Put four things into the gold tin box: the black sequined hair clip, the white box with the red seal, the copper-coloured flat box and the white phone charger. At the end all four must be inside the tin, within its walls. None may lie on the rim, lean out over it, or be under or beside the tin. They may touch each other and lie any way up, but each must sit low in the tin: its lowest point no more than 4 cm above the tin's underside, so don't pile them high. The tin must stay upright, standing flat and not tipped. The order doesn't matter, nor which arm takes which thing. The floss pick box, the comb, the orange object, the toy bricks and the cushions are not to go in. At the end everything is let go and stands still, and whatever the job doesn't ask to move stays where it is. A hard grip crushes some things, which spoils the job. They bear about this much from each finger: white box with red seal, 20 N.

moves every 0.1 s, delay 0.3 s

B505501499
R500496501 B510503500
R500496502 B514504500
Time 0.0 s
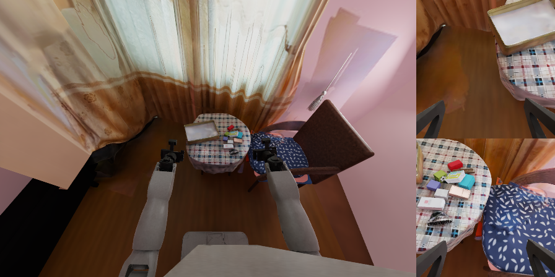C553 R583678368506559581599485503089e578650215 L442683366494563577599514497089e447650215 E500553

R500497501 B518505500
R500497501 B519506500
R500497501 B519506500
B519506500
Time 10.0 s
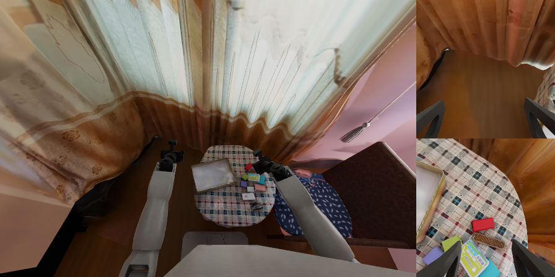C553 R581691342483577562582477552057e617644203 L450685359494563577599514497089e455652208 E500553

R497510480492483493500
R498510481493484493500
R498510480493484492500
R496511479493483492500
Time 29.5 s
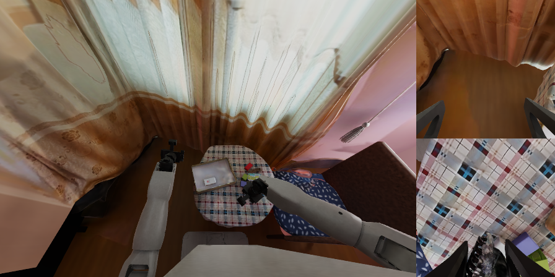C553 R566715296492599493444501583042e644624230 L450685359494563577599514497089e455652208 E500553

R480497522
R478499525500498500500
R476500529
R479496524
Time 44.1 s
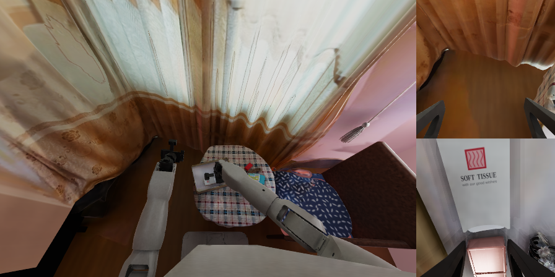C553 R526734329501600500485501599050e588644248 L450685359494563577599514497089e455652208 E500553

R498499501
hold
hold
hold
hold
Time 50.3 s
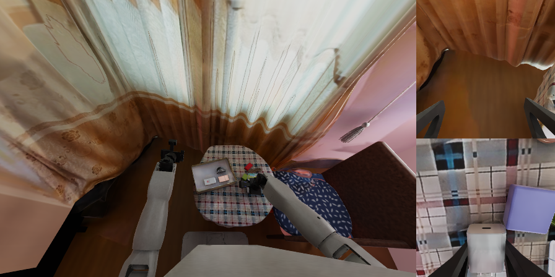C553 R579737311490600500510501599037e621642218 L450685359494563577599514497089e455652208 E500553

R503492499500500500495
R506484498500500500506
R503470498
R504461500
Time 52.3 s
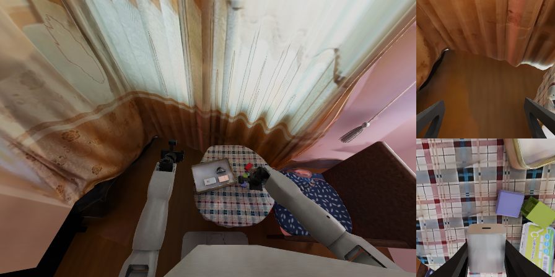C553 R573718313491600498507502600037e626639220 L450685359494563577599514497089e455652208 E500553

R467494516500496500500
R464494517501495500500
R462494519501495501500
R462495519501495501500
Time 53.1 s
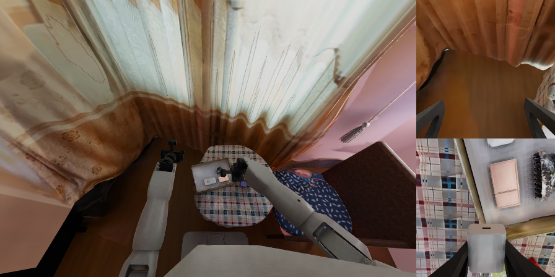C553 R546714324491600499495501600037e610642236 L450685359494563577599514497089e455652208 E500553

R462496518501495501500
R462496518501495500500
R462497518501495500500
R462498518500495501500
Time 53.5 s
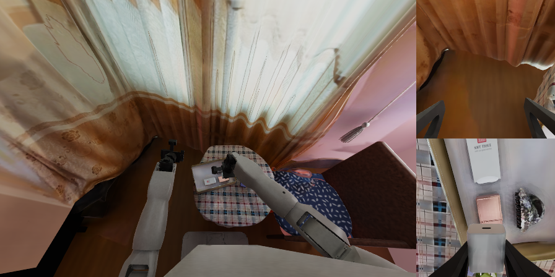C553 R533714330490599498488501599037e600643244 L450685359494563577599514497089e455652208 E500553

R462499518500495501500
R463500518501495501500
R467511515501496501500
R474521512501497501500
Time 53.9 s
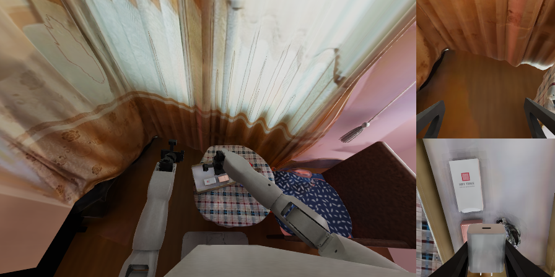C553 R519715335491599497481502598037e588642252 L450685359494563577599514497089e455652208 E500553

R481525507500497500500
R487516503
R493514502
R497514503
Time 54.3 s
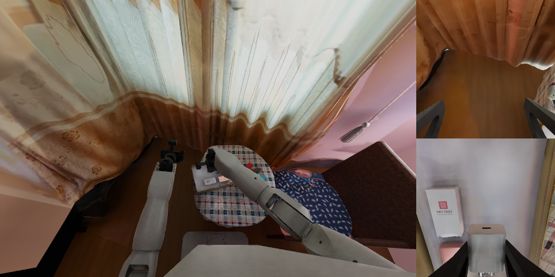C553 R508720341490599497476500597037e577640258 L450685359494563577599514497089e455652208 E500553

R499514504
R499512501
R497509501
R497505502
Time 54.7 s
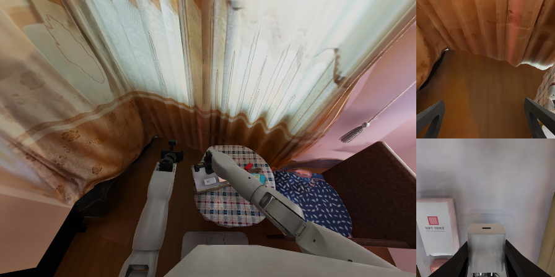C553 R506727341491600497475501597037e571640258 L450685359494563577599514497089e455652208 E500553

R496504502
R497505502
R498506502
R498506501
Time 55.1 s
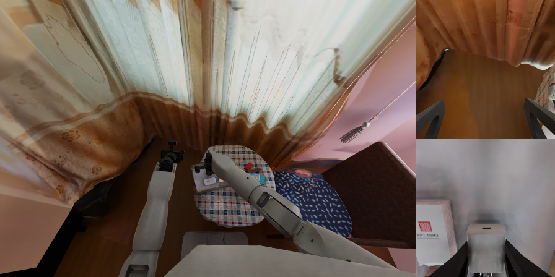C553 R507731340492600496475501597037e569640259 L450685359494563577599514497089e455652208 E500553

R498503502
R499503501501500500514
R499501501500500500513
R499500501500500501509
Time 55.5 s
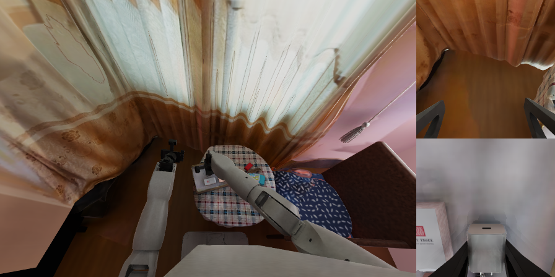C553 R506733341491600496475501597037e568639259 L450685359494563577599514497089e455652208 E500553

hold
R498500500
hold
hold
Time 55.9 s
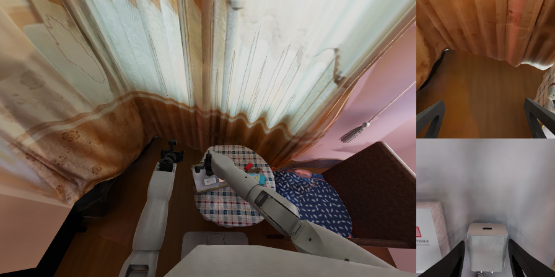C553 R507734341491600497475501597049e568639259 L450685359494563577599514497089e455652208 E500553

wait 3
R499490500
R499481500
R500468500
R503462499
R510456497501501499531
R515453493501501499531
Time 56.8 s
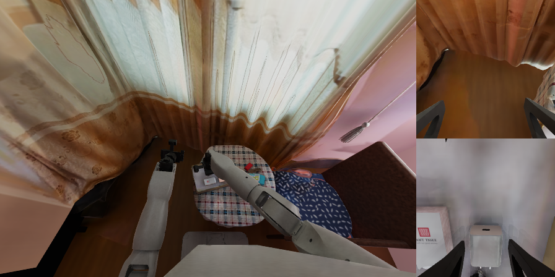C553 R504728341489599496474501597049e569640259 L450685359494563577599514497089e455652208 E500553

R518457487500500499518
R521462485
R520471486
R518479488
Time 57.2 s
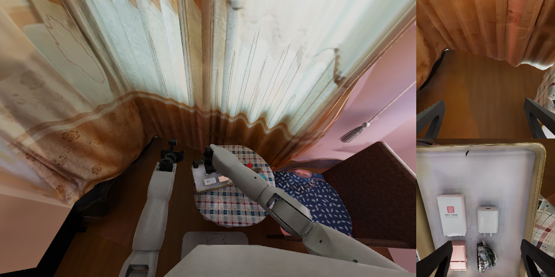C553 R505709339489599497474500597078e579640258 L450685359494563577599514497089e455652208 E500553

R511490493e519497500
R506498497e511497502
R504501499
R503500502
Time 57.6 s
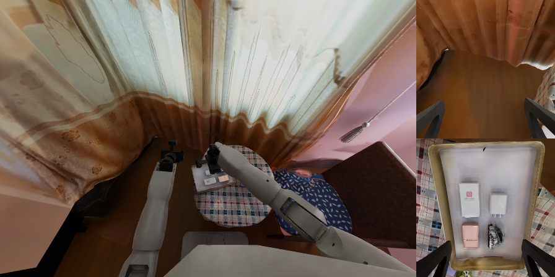C553 R511698334489599497474500597079e589640256 L450685359494563577599514497089e455652208 E500553

R502500502
hold
hold
hold
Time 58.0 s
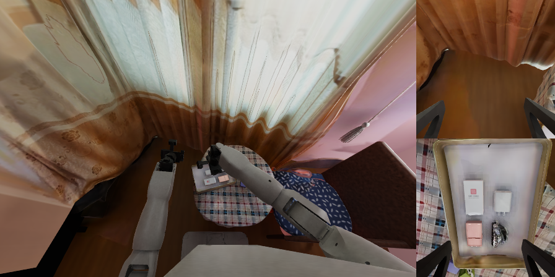C553 R512698333490599496474501597079e591640256 L450685359494563577599514497089e455652208 E500553

hold
hold
hold
hold
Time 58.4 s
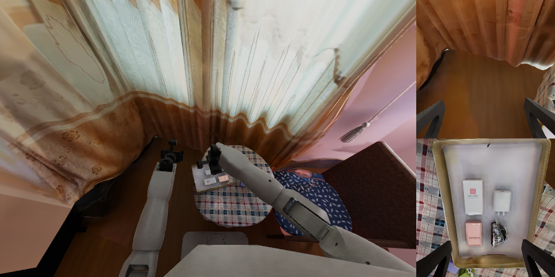C553 R512698333490599497474501597079e591640256 L450685359494563577599514497089e455652208 E500553

hold
hold
hold
hold
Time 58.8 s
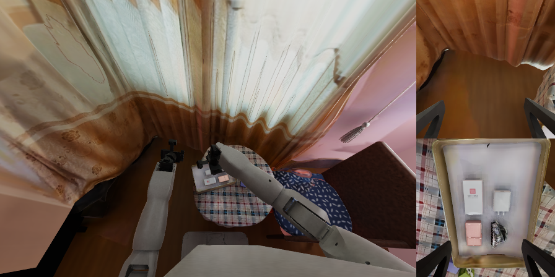C553 R512698334490599497474501597079e591640256 L450685359494563577599514497089e455652208 E500553

hold
hold
hold
hold
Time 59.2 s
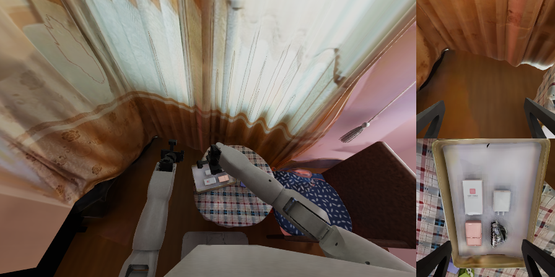C553 R512698334490599497474501597079e591640256 L450685359494563577599514497089e455652208 E500553

done
